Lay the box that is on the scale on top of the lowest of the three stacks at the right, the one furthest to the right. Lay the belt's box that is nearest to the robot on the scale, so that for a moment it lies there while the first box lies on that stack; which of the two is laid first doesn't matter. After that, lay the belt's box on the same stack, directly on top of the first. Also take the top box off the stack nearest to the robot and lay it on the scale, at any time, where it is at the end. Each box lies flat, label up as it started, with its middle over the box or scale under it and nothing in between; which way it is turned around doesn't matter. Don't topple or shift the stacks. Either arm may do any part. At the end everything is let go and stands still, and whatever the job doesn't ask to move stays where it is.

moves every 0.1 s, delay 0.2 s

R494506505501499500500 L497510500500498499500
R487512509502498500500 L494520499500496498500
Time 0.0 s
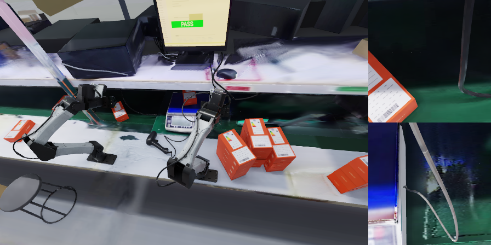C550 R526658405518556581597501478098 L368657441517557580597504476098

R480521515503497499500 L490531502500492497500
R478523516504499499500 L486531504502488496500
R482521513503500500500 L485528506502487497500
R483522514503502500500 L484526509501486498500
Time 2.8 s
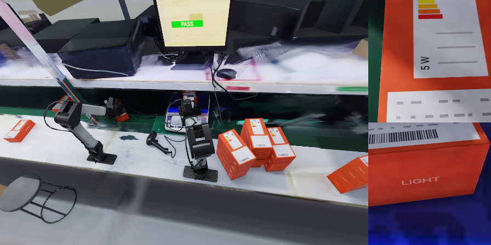C550 R492691442507544589600499493098 L344716472467566567588496547098

R495482516506501501500 L498496517505498497500
R494483516506501501500 L498496518505498496500
R495482514506501501500 L499494516504499497500
R497482512505502501500 L500493514504499498500
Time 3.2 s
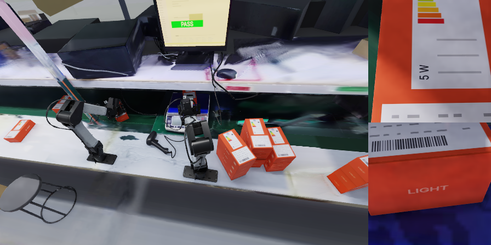C550 R490692445506543590600499494098 L344718474467566568587493549098

R498481510505502501500 L501490513504499499500
R498481510505502502500 L501490512504499499500
R499483509505501502500 L501490512504499499500
R499484509505501501500 L501490512504499499500
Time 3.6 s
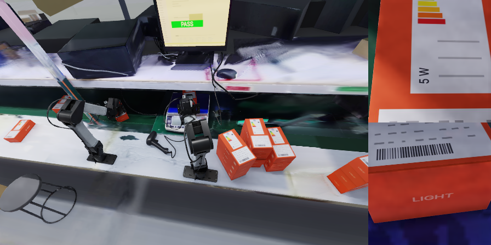C550 R490691446507542590600498493098 L343719474468566567587493549098

R499487507504501501500 L500492509503499499500
R499492505 L499495505
R500496502 L499498502
hold
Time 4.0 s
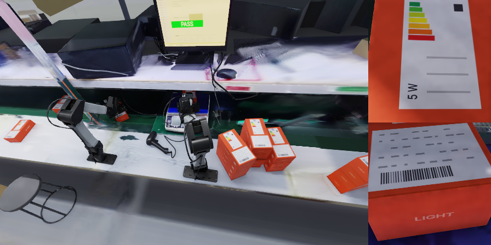C550 R490687448507539592600500492098 L344717477468565569586490549098

hold
hold
R502501504 L501496501501501501500
R504503508 L503493501
R504504510 L503495501
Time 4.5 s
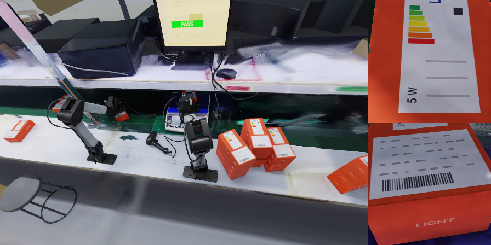C550 R490687448507538592600500492098 L344716477468565569586490549098

R503504510 L503497500
R503506512500498500500 L502501499
R503508514 L501502498
R504509512 L501505498
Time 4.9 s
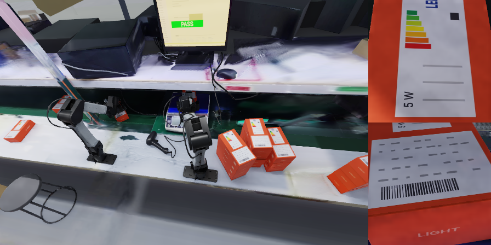C550 R490689452508538592600500491098 L344716478468564570586489549098

R505508509499497499500 L500509497
R507503507500497499500 L500512496
R507501505500497499500 L500513494
R506501505499497499500 L501512493
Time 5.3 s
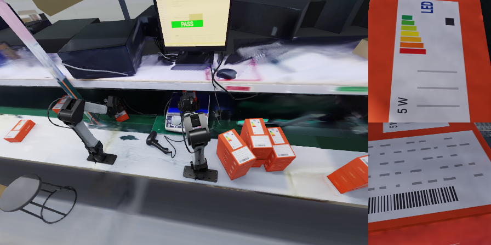C550 R491691455508538592600501492098 L344716479469563571586488549098

R505502506499497499500 L501511493497500502500
R504502507500497499500 L502510493497500501500
R504503507 L504508494
R504503507 L505506495
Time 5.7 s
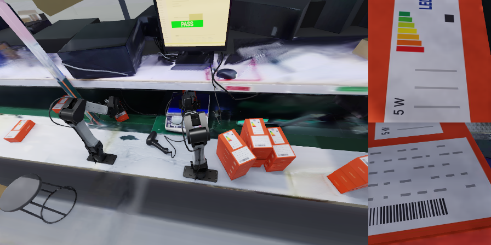C550 R492691457506538592600501493098 L344718479468563571586488549098

R505503508 L506505496
R505502505 L504504496
R505502503 L503503497
R504501501 L503502497
